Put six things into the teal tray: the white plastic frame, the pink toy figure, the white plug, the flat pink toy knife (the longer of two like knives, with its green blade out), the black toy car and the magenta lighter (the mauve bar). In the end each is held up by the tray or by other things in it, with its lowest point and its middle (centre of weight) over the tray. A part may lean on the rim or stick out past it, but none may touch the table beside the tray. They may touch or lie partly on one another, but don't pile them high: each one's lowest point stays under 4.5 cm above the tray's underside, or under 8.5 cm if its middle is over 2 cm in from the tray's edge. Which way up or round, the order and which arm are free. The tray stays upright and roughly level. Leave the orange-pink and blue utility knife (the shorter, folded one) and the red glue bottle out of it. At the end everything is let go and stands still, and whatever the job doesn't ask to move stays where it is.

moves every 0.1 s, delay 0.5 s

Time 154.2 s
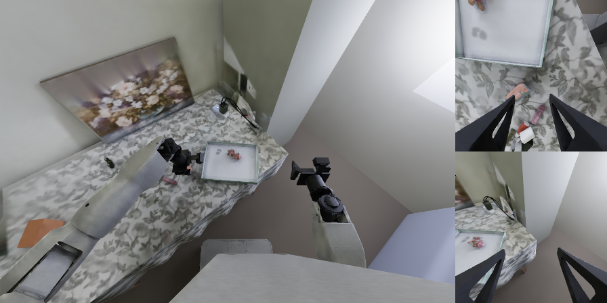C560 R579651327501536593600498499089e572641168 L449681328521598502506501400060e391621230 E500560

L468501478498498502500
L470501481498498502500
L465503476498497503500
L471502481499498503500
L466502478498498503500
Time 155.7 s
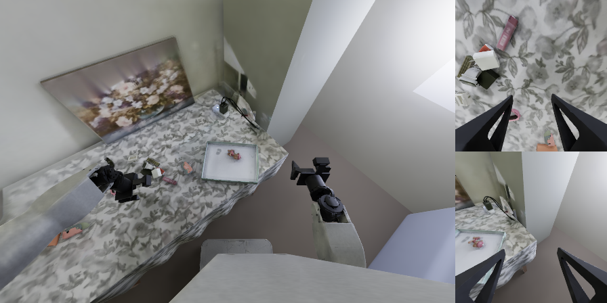C560 R579651327501536593600498499089e572641168 L398681301507600503522501403067e366590201 E500560

L432502460498494504500e506495459
L420505450496493505500e513504451
L409507442496491506505e518511447
L409509436495490505505e520514448
L417514436494490504500e520516458
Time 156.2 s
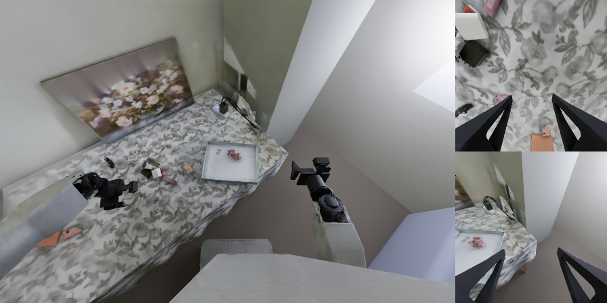C560 R579651327501536593600498499089e572641168 L383681293503600502527501404070e363583194 E500560

L431516445495492503500
L451523463497496501500
L461525475e513522497
L475525488e515530501
L488526496e516531504
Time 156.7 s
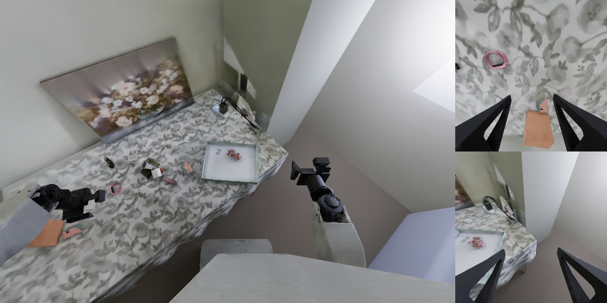C560 R579651327501536593600498499089e572641168 L349679279494600501535503406074e367584181 E500560

L500518498501498498500
L502506500
hold
L499498501
hold
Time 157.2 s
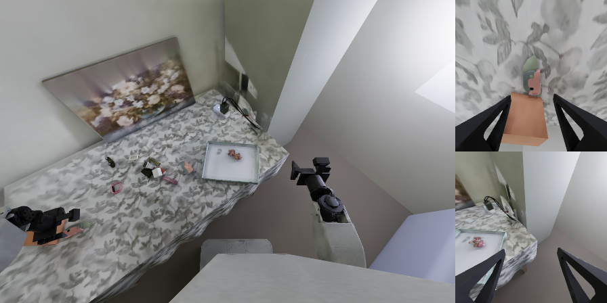C560 R579651327501536593600498499089e572641168 L326690264490599496540501408074e373591175 E500560

hold
hold
L499501501
L498504502
L497503503
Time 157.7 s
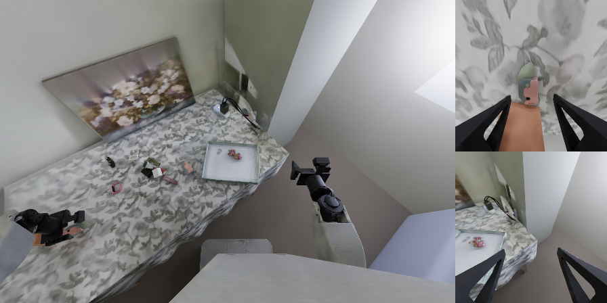C560 R579651327501536593600498499089e572641168 L328695263493600496541500409074e375597176 E500560

L497504503e507513504
L496505503e509515504
L499505504
L501507500
L499507500
L499507499
L500505501
L500505502
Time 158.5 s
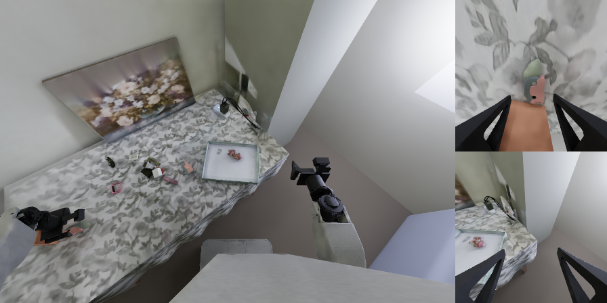C560 R579651327501536593600498499089e572641168 L325696266491600497540501408074e376599178 E500560

L499505502e505508503
L499506501e505508503
L502509499
L502508498
L501505499
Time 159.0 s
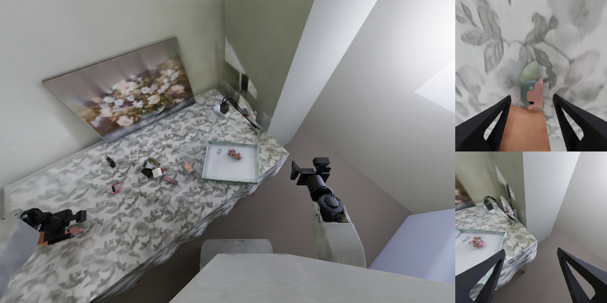C560 R579651327501536593600498499089e572641168 L325699264492600496540499409074e377601179 E500560

L501505501
L501505501
L501506500
L501506499
L501506499
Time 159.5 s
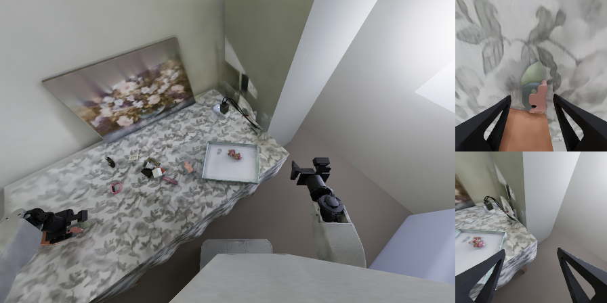C560 R579651327501536593600498499089e572641168 L324702265492600496540500408074e378604180 E500560

L502506500
L502506500
L501506500
L501506500
L500500500
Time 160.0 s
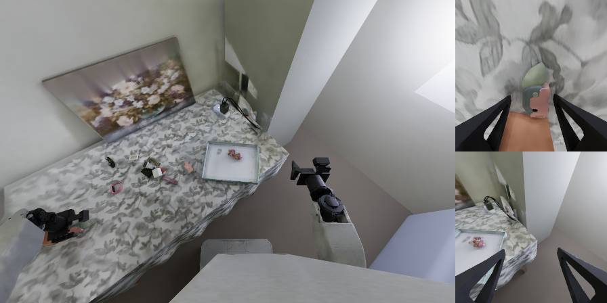C560 R579651327501536593600498499089e572641168 L324704265492600496540500409074e378605182 E500560

L500500500500500500500
hold
hold
L501502497499500500460
L501502497499500500460
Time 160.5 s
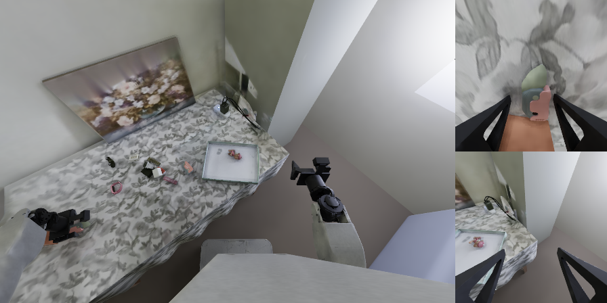C560 R579651327501536593600498499089e572641168 L324705265492600496540499408074e379605183 E500560

L501501499500500500460
L501501498500499500460
L501501498500500500460
L501500499500500499460
hold
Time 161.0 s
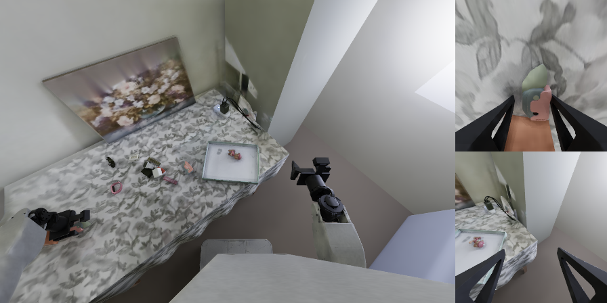C560 R579651327501536593600498499089e572641168 L324705266492600496540500408053e379605183 E500560

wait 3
L501490499
L501480500
L502468500
L501456503
L516453511500503501490
L530454519500505501490
L548468531500508501490e501500498
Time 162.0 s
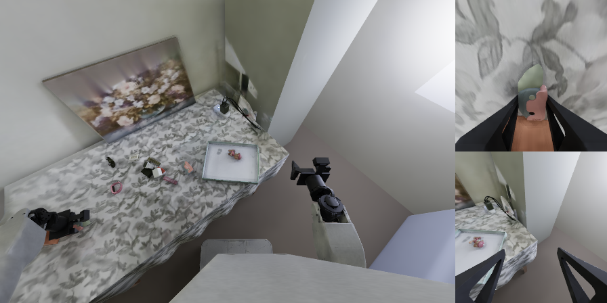C560 R579651327501536593600498499089e572641168 L324704265493600496540499408045e378605182 E500560

L558484535500509501490e504508506
L562492541502510500490
L563493540502510499490
L560491541502511501490
L558490543502511501490
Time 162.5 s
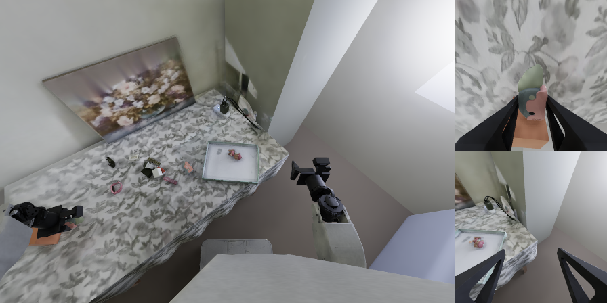C560 R579651327501536593600498499089e572641168 L332686268492600496538499407045e377600176 E500560

L558487546502511501490
L552486545502510501490
L532486533503506501490
L535487534503506501490
L546490536502508502490e501508535
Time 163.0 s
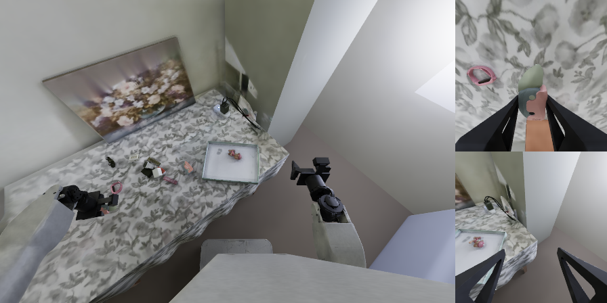C560 R579651327501536593600498499089e572641168 L364687283493600496522497402045e378604182 E500560

L563494541501511501490e506514544
L569489548502512500490e511518550
L573487554503513501490e517523555
L580487558503513501490e524527561
L589488560503514500490e530529567
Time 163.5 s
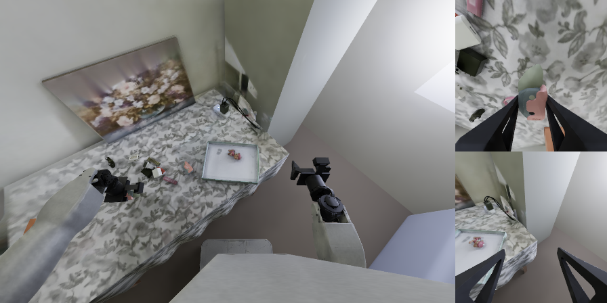C560 R579651327501536593600498499089e572641168 L385685298492600498508499400045e378609194 E500560

L597488563503516500490e537530573
L604489566502517500490e543530579
L608487570503518500490e549528584
L612486574503519500490e555526589
L618485576503520500490e561522594
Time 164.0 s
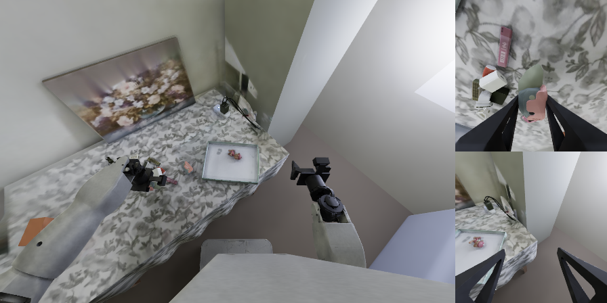C560 R579651327501536593600498499089e572641168 L407686310491600498495498400045e382615209 E500560

L623485578503520500490e567519597
L626484579503521501490e573514599
L627487580503521501490e579509599
L628490580503520501490e585505598
L616505573503517501490e583503586
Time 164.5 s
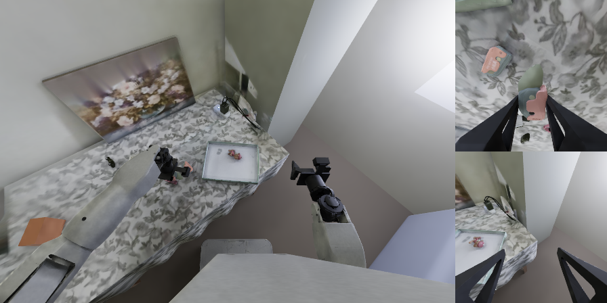C560 R579651327501536593600498499089e572641168 L432687324492600500481498402045e392623226 E500560

L603519565503514501490e581501573
L578530549503511501490e566501553
L551537533502507500490e549501534
L525531518501503500490e529501517
L505520506
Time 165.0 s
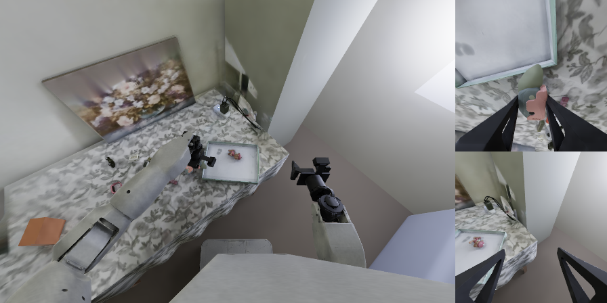C560 R579651327501536593600498499089e572641168 L461688341493600501466498406045e409629247 E500560

L491509500
L492501502
L495497502
L495497502
L495498502
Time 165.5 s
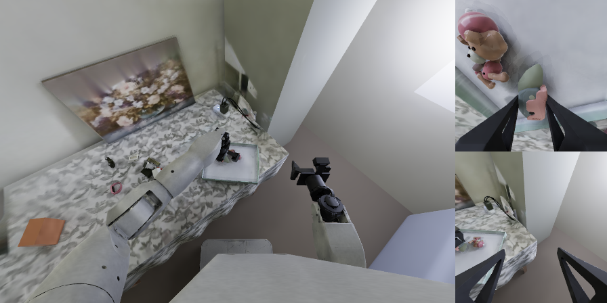C560 R579651327501536593600498499089e572641168 L488702356494600504454501411045e431630265 E500560

L496498502
L498498501
hold
hold
L500499500500500500520
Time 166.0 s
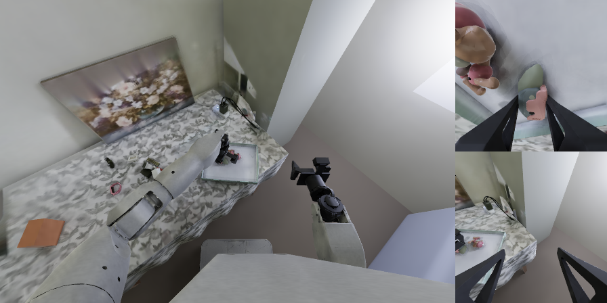C560 R579651327501536593600498499089e572641168 L486704355493600503455500411045e431631264 E500560

L500499500500500500520
L500499500500500500518
hold
hold
hold
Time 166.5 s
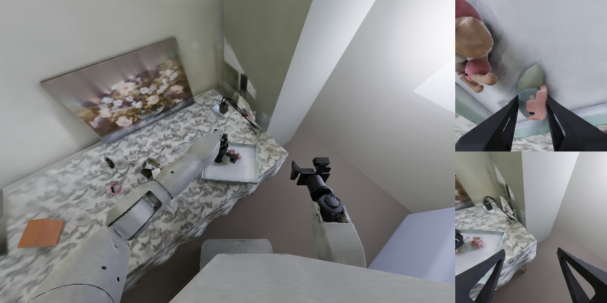C560 R579651327501536593600498499089e572641168 L485704355492600503455500411045e431631264 E500560

hold
L500487500
L500475500
L496459500500498500500
L491450500500496499500
L473455500500486497500
L457465499499478495500e461485493
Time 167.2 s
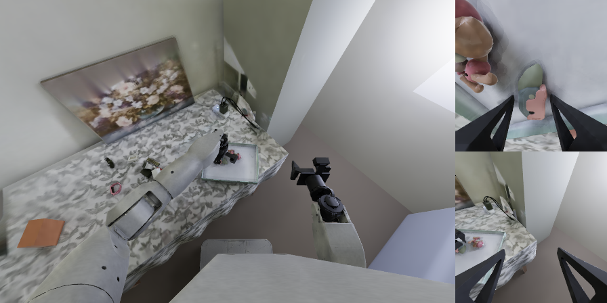C560 R579651327501536593600498499089e572641168 L485704355493600503455500411063e430630264 E500560

L449483494498473494500e459487486
L442495492497472495500
L448503489498473494500
L453505488499473493500
L455506487499473493500e476499470
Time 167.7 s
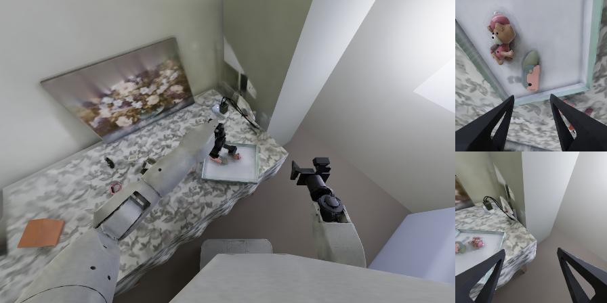C560 R579651327501536593600498499089e572641168 L481683356497600504466502406063e423628263 E500560

L456506487499473493500e478500469
L454503489501473493506
L451505489501473494506
L454506487501474494506
L457507487502474494500
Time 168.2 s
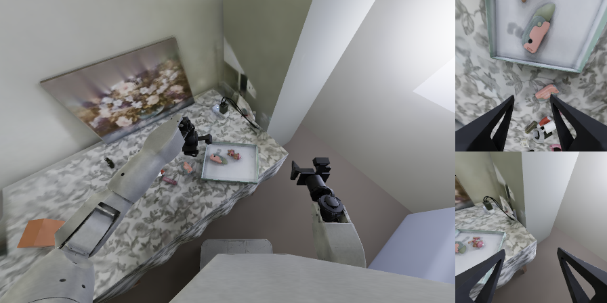C560 R579651327501536593600498499089e572641168 L454680354508600503514501401063e407625253 E500560

L459507486503473494505e514519463
L460509485503473494500e523523465
L465510487504473494500
L470510487504474493500
L469509488505474493505
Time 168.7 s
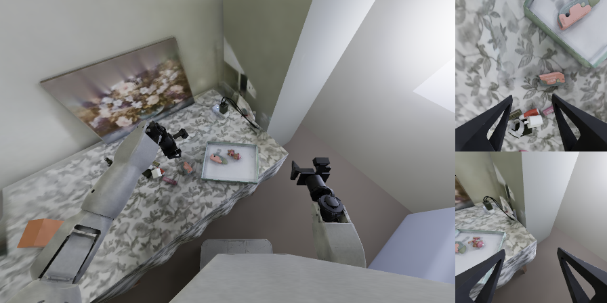C560 R579651327501536593600498499089e572641168 L431679352516598514558502419070e402628239 E500560

L463507490506471494505e582533498
L457506490508467493505e592530509
L447506489509462494500e599525521
L438507488510458495500e600518531
L434509488511455495500e600510542
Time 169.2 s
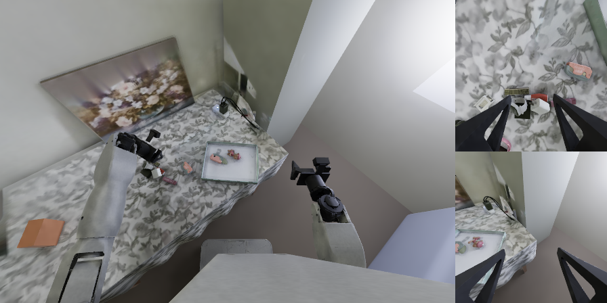C560 R579651327501536593600498499089e572641168 L406680348513595530588503452074e412637226 E500560

L430515488510457496500e586503549
L428520488509461496500e570496555
L445529494506471496500e553491553
L469535502503482496500e537489547
L499524510502494496500e521491529
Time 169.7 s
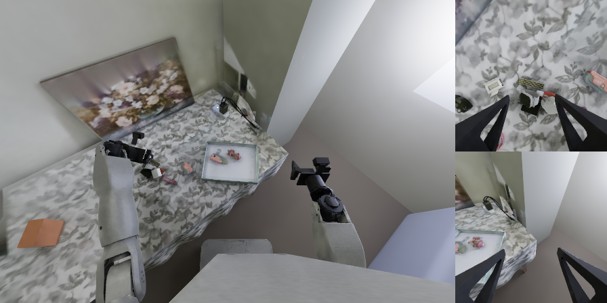C560 R579651327501536593600498499089e572641168 L392680347505591541598503481079e434645229 E500560

L514507513501501497500
L510497508
L502497502
L500498500
hold
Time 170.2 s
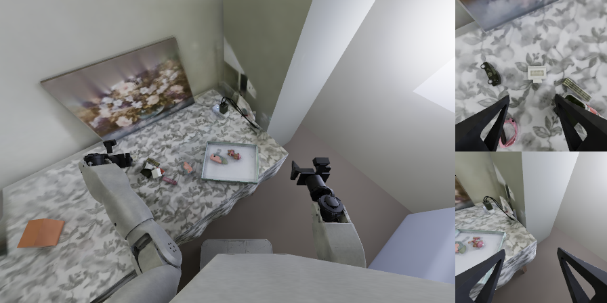C560 R579651327501536593600498499089e572641168 L365688343487587547597503522079e453645244 E500560

L501498501
L501499501
hold
hold
hold
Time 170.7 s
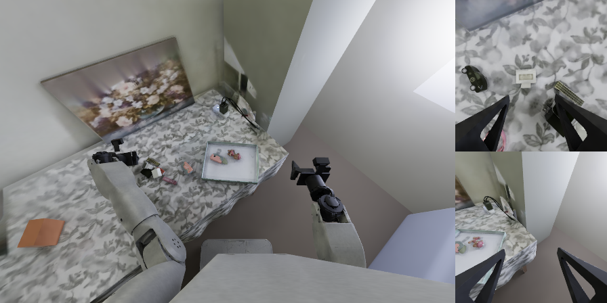C560 R579651327501536593600498499089e572641168 L370690346490587548598500520079e456644247 E500560

L500498500
hold
L493505506
L486511512500499500500
L486516517501498500500
L490516516e500488526
L497516514e503489523
L501508510
L504508509
L504510507
L503511506
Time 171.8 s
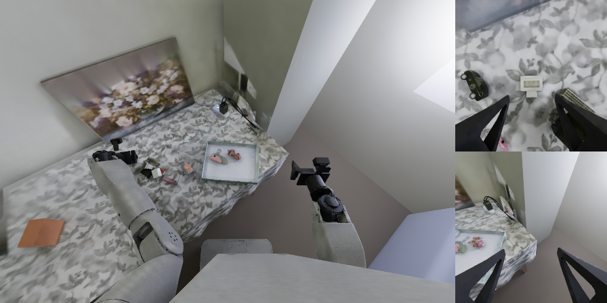C560 R579651327501536593600498499089e572641168 L365694350489587549598500521079e453642252 E500560

L500507505
L500505504e503494510
L500505504e503494511
L501505506
L503506507
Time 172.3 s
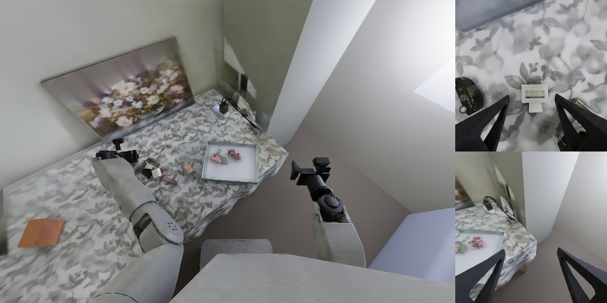C560 R579651327501536593600498499089e572641168 L364699354489587548598500522079e452639258 E500560

L504504505500500499460
L501501501500499500460
L501500500500499500460
L502500500500500500460
L502499501500500500460
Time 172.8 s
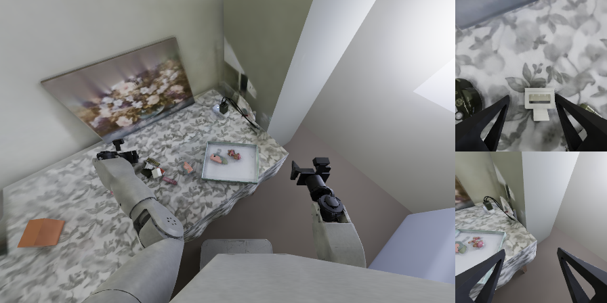C560 R579651327501536593600498499089e572641168 L362702355489587548597500523079e452637261 E500560

L502500500500500500460
hold
hold
hold
hold
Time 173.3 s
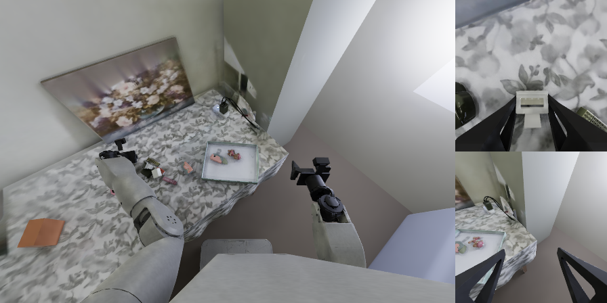C560 R579651327501536593600498499089e572641168 L363703356489587548597500522048e452636262 E500560

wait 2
L500489500
L500479500
L500466500
L502459500
L519457500500505500490
L535460497500509500490
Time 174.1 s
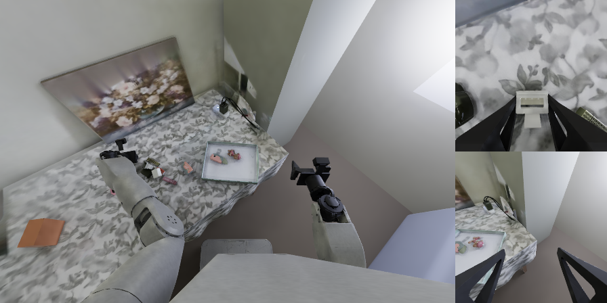C560 R579651327501536593600498499089e572641168 L364703356489587548597500523048e453636262 E500560

L555477495499515500490e524511478
L566493494499520500490e527511475
L573503496499523500490
L575505495499524499490
L569504493499523500490
